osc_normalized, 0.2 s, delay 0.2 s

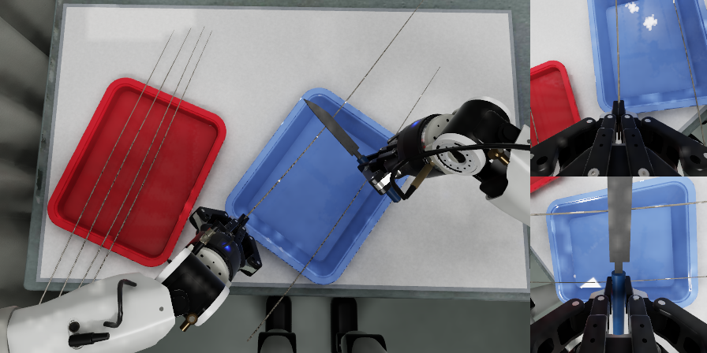R 409 -44 179, -1 35 -94, 74 -63 -24, 16. L 319 159 141, 43 -23 -87, -67 -73 -13, 4. Camera 290 113 837, 15 1 -99, 2 -100 -1

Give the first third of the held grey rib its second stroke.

[-0.130, 0.051, 0.071, -0.105, -0.031, -0.028, 1.00, -0.131, 0.080, -0.091, -0.099, -0.024, 0.017, 0.96]
